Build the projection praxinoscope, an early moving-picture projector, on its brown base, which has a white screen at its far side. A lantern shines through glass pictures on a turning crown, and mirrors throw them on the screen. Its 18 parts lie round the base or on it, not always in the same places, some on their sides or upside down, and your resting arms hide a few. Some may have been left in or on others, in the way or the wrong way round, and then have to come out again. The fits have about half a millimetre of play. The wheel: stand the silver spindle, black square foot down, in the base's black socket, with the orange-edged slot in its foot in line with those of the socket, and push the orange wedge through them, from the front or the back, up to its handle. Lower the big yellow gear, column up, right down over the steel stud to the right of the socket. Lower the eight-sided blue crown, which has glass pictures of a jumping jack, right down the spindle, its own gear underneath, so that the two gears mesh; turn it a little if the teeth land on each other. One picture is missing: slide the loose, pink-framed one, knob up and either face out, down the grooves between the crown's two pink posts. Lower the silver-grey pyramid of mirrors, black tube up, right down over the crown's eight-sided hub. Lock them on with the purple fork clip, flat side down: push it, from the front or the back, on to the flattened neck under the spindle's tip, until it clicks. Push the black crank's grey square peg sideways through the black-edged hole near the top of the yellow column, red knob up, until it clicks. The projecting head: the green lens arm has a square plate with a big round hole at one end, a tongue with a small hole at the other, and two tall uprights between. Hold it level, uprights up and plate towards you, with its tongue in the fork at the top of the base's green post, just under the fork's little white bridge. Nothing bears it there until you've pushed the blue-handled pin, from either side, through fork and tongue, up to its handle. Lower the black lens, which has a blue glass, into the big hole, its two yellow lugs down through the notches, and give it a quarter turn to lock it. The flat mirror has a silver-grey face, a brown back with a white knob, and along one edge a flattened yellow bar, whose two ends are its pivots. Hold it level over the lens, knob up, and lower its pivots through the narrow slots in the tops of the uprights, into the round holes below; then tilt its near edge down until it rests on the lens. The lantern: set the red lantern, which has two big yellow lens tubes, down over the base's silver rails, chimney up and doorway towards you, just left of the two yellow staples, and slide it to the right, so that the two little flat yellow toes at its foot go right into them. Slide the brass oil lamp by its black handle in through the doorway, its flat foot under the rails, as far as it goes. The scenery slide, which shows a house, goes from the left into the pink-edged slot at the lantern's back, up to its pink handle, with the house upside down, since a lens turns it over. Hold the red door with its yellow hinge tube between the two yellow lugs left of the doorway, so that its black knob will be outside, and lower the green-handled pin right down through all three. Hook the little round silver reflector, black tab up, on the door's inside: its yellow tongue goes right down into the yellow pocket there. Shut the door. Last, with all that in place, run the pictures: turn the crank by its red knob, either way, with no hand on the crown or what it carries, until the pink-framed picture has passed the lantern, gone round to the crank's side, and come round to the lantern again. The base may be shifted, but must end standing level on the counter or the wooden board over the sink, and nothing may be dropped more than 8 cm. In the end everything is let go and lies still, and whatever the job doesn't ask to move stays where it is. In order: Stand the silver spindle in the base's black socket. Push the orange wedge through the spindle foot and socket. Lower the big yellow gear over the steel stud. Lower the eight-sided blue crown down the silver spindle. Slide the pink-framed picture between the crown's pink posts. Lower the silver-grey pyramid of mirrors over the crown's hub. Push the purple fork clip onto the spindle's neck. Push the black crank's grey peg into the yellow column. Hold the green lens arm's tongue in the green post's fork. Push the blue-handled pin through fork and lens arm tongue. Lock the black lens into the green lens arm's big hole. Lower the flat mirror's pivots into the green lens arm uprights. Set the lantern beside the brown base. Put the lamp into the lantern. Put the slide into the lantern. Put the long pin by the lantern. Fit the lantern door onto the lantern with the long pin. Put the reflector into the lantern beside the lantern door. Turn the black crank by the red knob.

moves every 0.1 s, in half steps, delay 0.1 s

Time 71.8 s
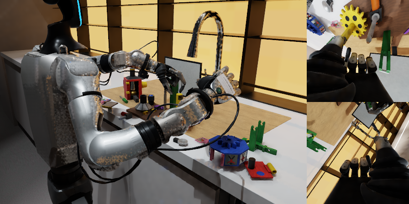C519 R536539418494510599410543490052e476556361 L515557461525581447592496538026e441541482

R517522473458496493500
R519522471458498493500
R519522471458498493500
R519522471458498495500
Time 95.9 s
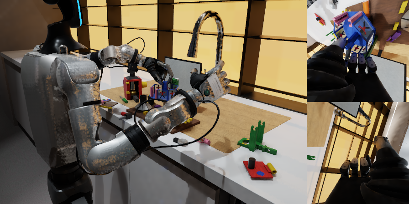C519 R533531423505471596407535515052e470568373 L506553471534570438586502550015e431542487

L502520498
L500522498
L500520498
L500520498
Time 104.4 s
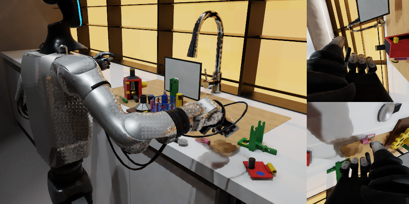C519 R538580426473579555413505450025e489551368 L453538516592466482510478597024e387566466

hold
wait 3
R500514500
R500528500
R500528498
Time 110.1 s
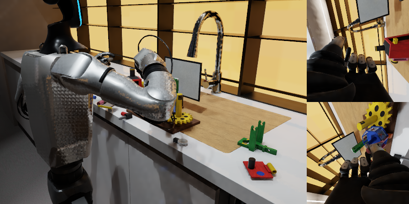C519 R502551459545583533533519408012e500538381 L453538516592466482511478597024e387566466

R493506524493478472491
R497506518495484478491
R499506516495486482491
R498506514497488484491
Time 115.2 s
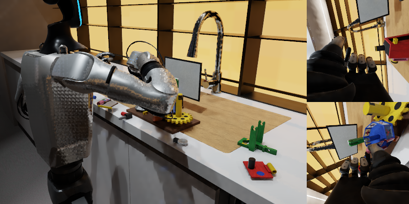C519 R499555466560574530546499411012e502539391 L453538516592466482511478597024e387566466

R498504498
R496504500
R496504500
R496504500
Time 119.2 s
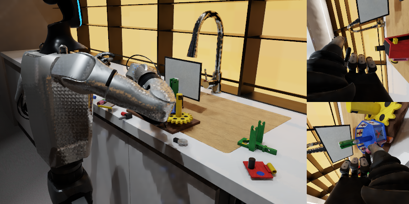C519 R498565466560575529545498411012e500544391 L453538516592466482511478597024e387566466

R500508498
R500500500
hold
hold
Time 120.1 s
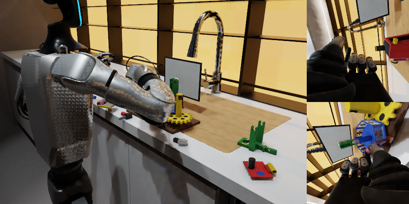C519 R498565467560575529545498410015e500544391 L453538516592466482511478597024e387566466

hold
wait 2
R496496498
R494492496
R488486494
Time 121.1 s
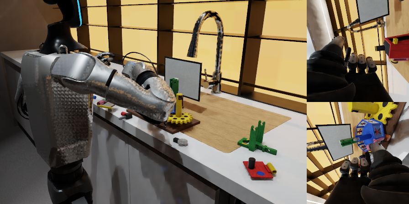C519 R495561465560575528545498411019e500543391 L453538516592466482511478597024e387566466

R490488498
R496496500
R498496502
R498496502
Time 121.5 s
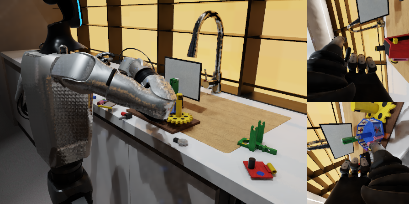C519 R494559464560575529545498411019e501543392 L453538516592466482511478597024e387566466

R498496502
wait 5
R490498510500508514515
R483496519501516528515
R483498523503524538508
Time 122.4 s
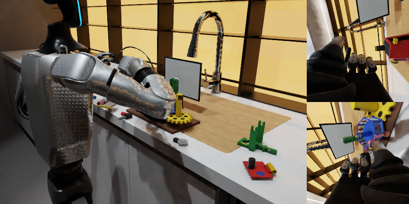C519 R492559465557577528544501410028e500543394 L453538516592466482511478597024e387566466

R493500520501526538500
R497500520501526540500
R501504518501526540500
R503504518501526538500
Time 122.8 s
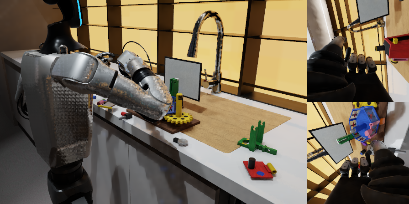C519 R489558470541588523529511405032e499546400 L453538516592466482511478597024e387566466

R503506518501526538500
R505508518501526540500
R507508520501526540500
R509510522501526540500
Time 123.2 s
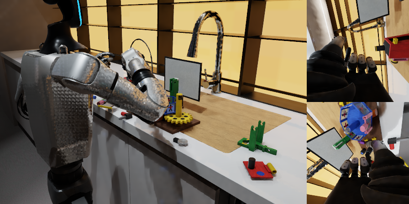C519 R489559473523595520511518402032e496549404 L453538516592466482511478597024e387566466

R507510524501526538500
R507510526501526538500
R507510528501526538500
R509510530501526540500
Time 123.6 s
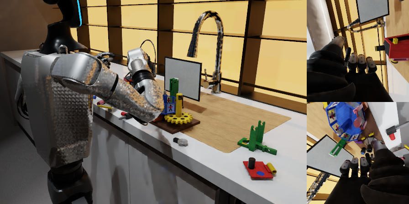C519 R489560478502598519492519402032e494551408 L453538516592466482511478597024e387566466

R507508534501524538500
R507508538503524538500
R507510538503524536500
R507514534503522534500
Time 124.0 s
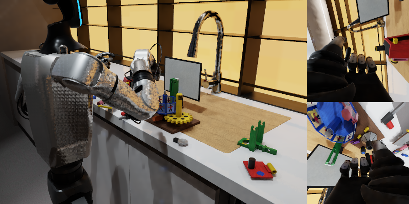C519 R490562484479595522470515406032e490552413 L453538516592466482511478597024e387566466

R507514530501518530500
R505512524501516524500
R503506516500508512500
R500506512502506508500
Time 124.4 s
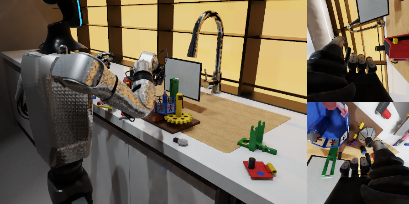C519 R491564488467591525459510409032e488552417 L453538516592466482511478597024e387566466

R500506512502506510500
R500508514502508512500
R500510514500508514500
R500510514502506512500
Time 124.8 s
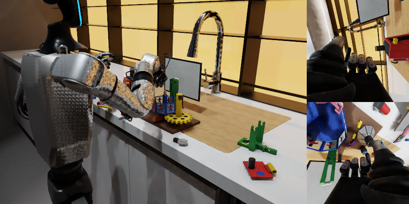C519 R491566490461588528453507412032e487553418 L453538516592466482511478597025e387566466

R498506510502504508500
R496502506
R496500502
R494500502
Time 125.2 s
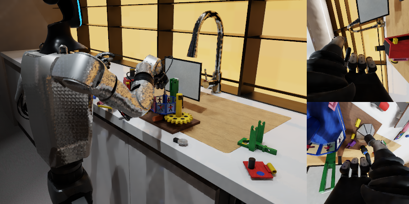C519 R492567491457585530450505414032e486553419 L453538516592466482511478597025e387566466

R494500502
R494500502
R496500500
hold
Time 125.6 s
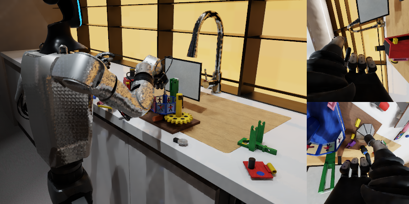C519 R491567492457585530450505414032e486553419 L453538516592466482511478597025e387566466

hold
hold
hold
R494512504500500498500
R490524506
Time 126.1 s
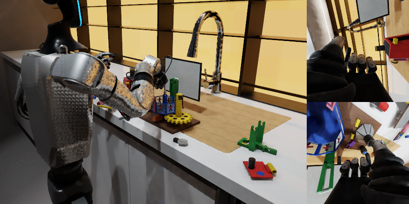C519 R491567492458586530451506413032e486553419 L453538516592466482511478597025e387566466

R494524504
R494526502
R494524504
R498522502
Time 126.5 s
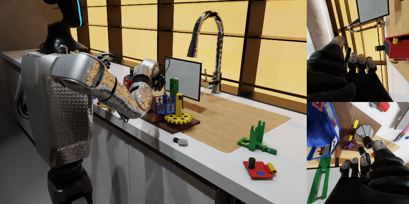C519 R489570493458585530451507413032e485554419 L453538516592466482511478597025e387566466

R498520502
R496520502
R498518500
R498518500
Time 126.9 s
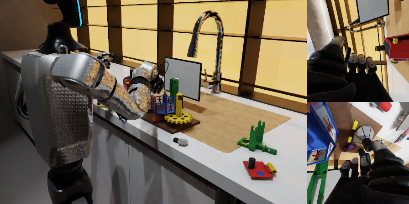C519 R488572493458586530451507413032e484555419 L453538516592466482511478597025e387566466

R498518502
R498516502
R498514500
R502510498
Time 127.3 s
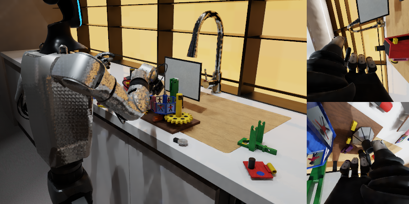C519 R488574494458586530451507413032e483555419 L453538516592466482511478597025e387566466

R502510498
R502508498498500498466
R502508498496500498466
R502506498498500498479
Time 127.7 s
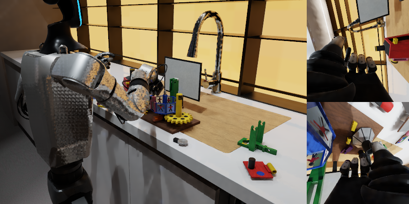C519 R488574494459586530451507413024e483555419 L453538516592466482511478597025e387566466

R502506498498502500479
R500506498498502500479
R502506498
R502504498
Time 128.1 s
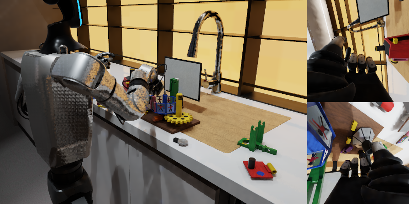C519 R488574494459586530451507413024e483555419 L453538516592466482511478597025e387566466

R500504498
R500504498
R500504498
R500504498
R500504498
R498504498
R500480498
R500456500500500500490
R498434494
R500418490506496500490
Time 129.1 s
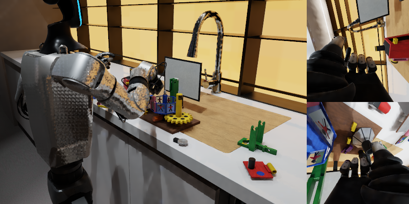C519 R487572493459587528451505413024e484554420 L453538516592466482511478597025e387566466

R511398474506494500490
R517384463506492502490
R536386449504488504490
R550396440504484504490
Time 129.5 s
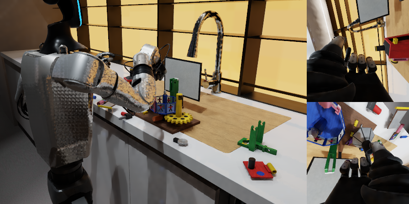C519 R491556488459587527453505412024e489548419 L453538516592466482511478597025e387566466

R554426440504484504490
R542448451506484504490
R535466463504486504490
R531472469504488504490
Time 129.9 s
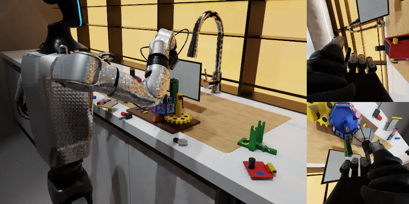C519 R501546478457587524459504409024e496543413 L453538516592466482511478597025e387566466

R523484475504490504490
R515490479506494502490
R511494484506496502490
R512494486506496500490
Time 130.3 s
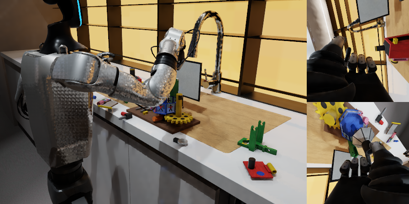C519 R505546473454586521462503407024e498542410 L453538516592466482511478597025e387566466

R510492490508496500490
R510494490506496502490
R510494490506498502490
R510492490506498502490
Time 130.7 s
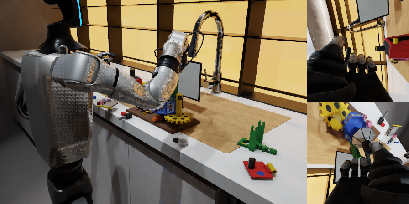C519 R507547471454586521464503407024e498543408 L453538516592466482511478597025e387566466

R506490494506498502490
R502486498506498502490
R502486500506500502490
R502486500506500500490
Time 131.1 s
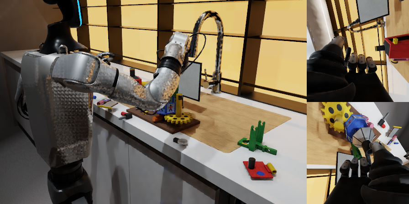C519 R507548470454586520465503407024e498543407 L453538516592466482511478597025e387566466

R502486500506500500490
R502486500506500502490
R500488500506498502490
R500492500
R500496502
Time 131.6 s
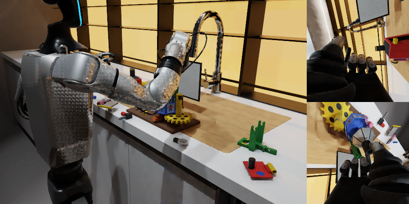C519 R508547470453586522465505407024e499543407 L453538516592466482511478597025e387566466

hold
hold
hold
hold
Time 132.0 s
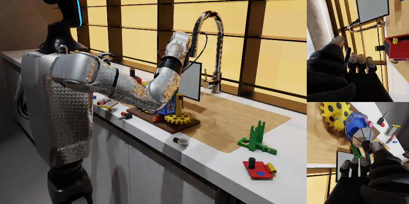C519 R508547470453585522465505407024e499543406 L453538516592466482511478597025e387566466

R500502500502498498490
R500508500504496498490
R500508500
R500508498
R500508498
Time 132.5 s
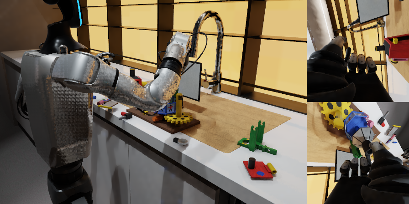C519 R508547470454586523467508406024e499543406 L453538516592466482511478597025e387566466

R500508498
R500508498
R500508498
R500508498
